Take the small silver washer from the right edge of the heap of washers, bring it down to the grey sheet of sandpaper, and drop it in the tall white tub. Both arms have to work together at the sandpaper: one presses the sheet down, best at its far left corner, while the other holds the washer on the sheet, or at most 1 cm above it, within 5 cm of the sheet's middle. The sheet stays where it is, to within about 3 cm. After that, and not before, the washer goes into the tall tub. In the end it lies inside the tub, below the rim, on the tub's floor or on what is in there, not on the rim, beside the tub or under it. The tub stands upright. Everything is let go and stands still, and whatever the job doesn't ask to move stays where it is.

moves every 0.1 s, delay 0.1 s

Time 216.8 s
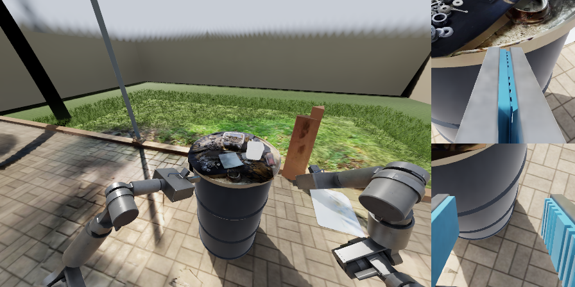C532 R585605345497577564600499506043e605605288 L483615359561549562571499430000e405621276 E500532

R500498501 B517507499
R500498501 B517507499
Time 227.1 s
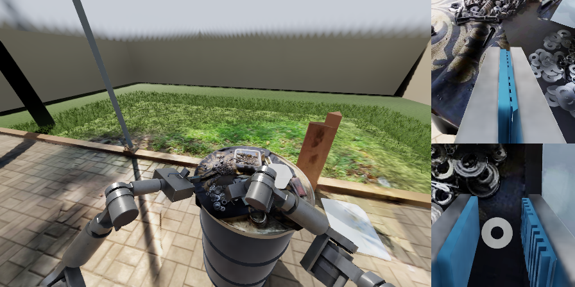C532 R524636353486589544595500530022e580603291 L483615359561549562571499430000e405621276 E500532

R498497501
R499496501
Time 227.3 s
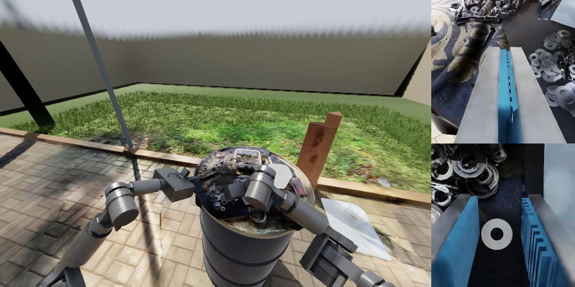C532 R524636353486589544595500530022e580602291 L483615359561549562571499430000e405621276 E500532

R499496501
R498497501
R498497501
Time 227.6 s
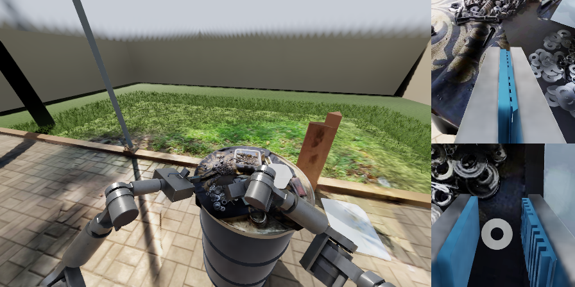C532 R524636353486589544595500530022e580602291 L483615359561549562571499430000e405621276 E500532

R499497501
R499497501
R499496502
R499496502
R498497501
R498497501
R499496501
R499497501
R498498500
R498499500
R499501501
hold
R499497501
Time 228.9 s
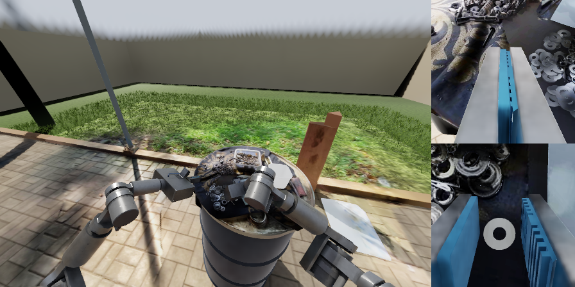C532 R524636353486589544595500531022e580603291 L483615359561549562571499430000e405621276 E500532

R498497502
R498497502
R499496501
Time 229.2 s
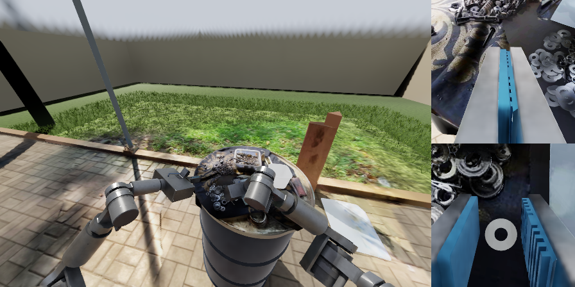C532 R524636353486589544595500531022e580603291 L483615359561549562571499430000e405621276 E500532

R499497501
R499497501
R499496501
R498497501
R498497501
R499496502
R499496502
R498497501
R498497501501500501495
R499497501501500501495
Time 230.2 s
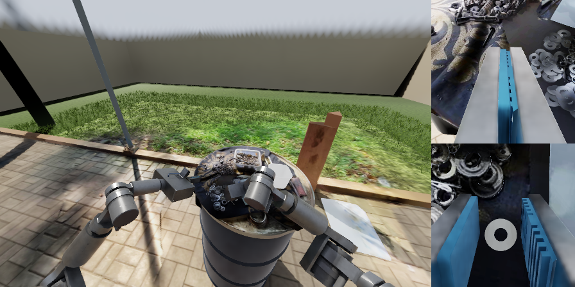C532 R524636353486589544595500531020e580603291 L483615359561549562571499430000e405621276 E500532

R499497501501500500495
R499497501501500500495
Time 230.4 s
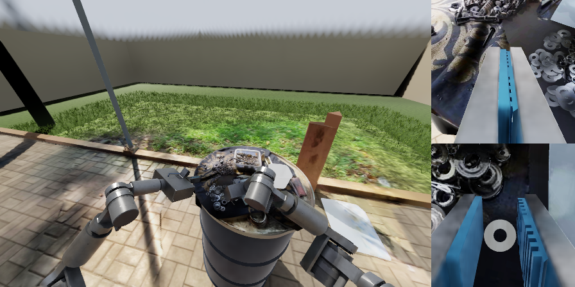C532 R524636353486589544595500531017e580603291 L483615359561549562571499430000e405621276 E500532

R498496501501500501495
R498496501501500501495
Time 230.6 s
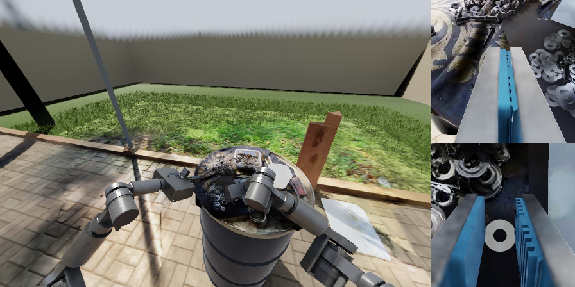C532 R524636353486589544595500531015e580603291 L483615359561549562571499430000e405621276 E500532

R499497501501500500495
R499497501500500500509
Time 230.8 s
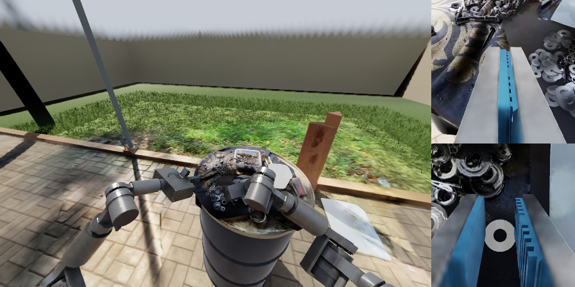C532 R524636353486588544595500531015e580603291 L483615359561549562571499430000e405621276 E500532

R499497502
R499497502
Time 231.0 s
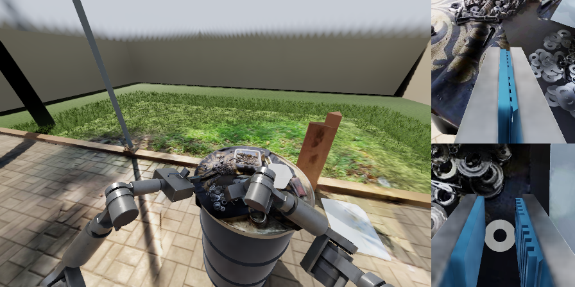C532 R524636353486589544595500531015e580603291 L483615359561549562571499430000e405621276 E500532

R499497501
R498496501
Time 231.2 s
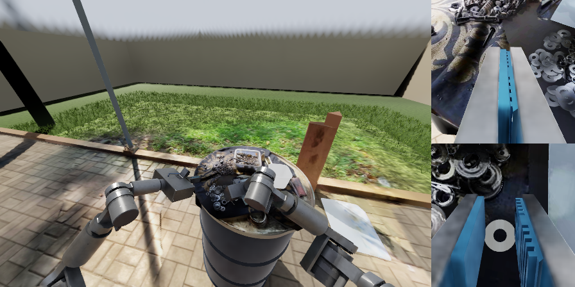C532 R524636353486589544595500531015e580603291 L483615359561549562571499430000e405621276 E500532

R498496501
R499497501
R499497501
R499497501
R498497501
R498497501
R499496502
R499496502
R499490501 L508502502500501500500
R499484501 L516503505499502500500
R505478505 L524503507500503500500
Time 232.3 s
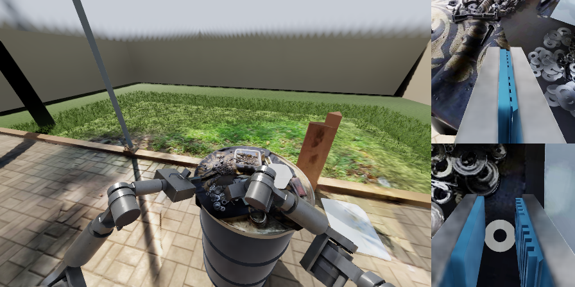C532 R524635353486589544595500530015e580602291 L484616360561550561571499429000e406620277 E500532

R510475507502500501500 L530503509
R521482513 L537504511500502500500
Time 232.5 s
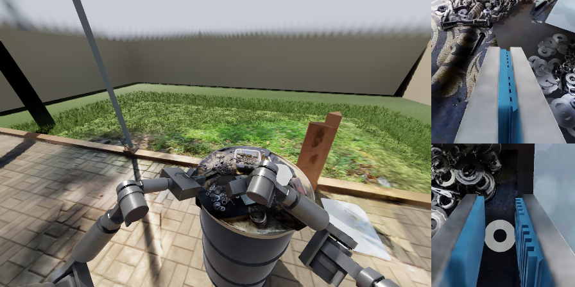C532 R526631353486589544595500530015e581600293 L490617362563550560569500428000e409619279 E500532

R530491517502500501500 L542505512500503500500
R533495518 L543505512500503500500
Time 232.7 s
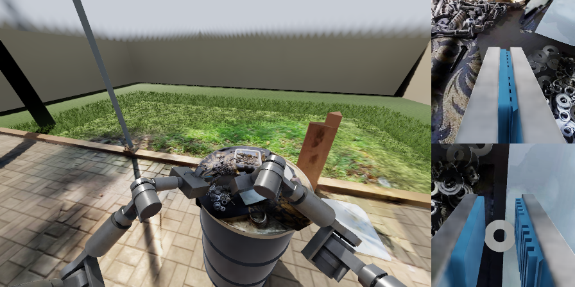C532 R531628356485588545595500531015e584599294 L499618364564550559568499427000e415617281 E500532

R533498519 L542504512500503500500e518483516
R524506515502500500500e512509494 L543505512500503499500e516480518
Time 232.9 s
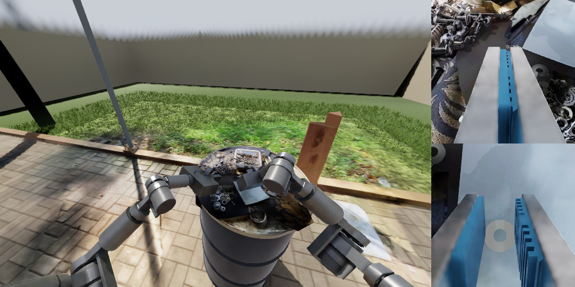C532 R539628360485588545595500531015e589600294 L508620367565550557566499425000e420614283 E500532

R516513510e508514490 L542505513501503500500
R507514504 L538513511
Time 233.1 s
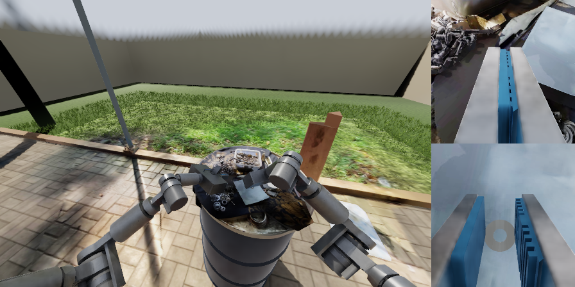C532 R544630363485587547595500531015e592601293 L517621370566550556565500424000e424610287 E500532

R502511502501500501500 L534519509500502500500
R500504502 L522522505e505488508
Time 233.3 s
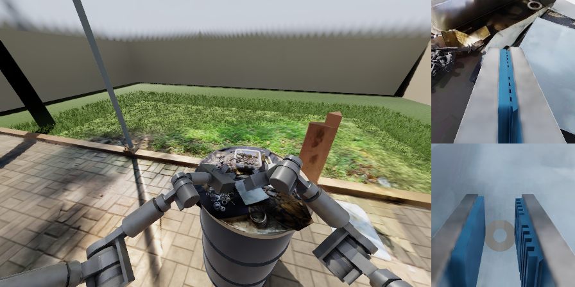C532 R545633364485587546595500531015e593603291 L525624372567550555564500423000e429607288 E500532

R499498501 L511524503500502500500e497493507
R499496501 L504519502
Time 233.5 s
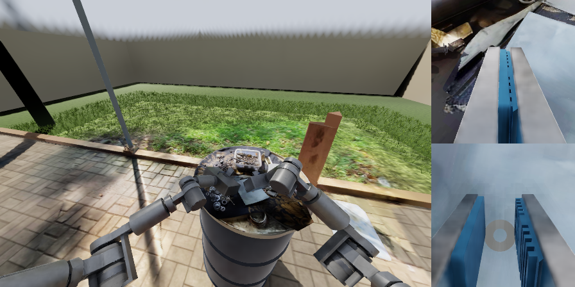C532 R545635364484587546595501531015e593604291 L530629373568550554562500422000e431605289 E500532

R499497502 L502514500
R499497502 L500507500
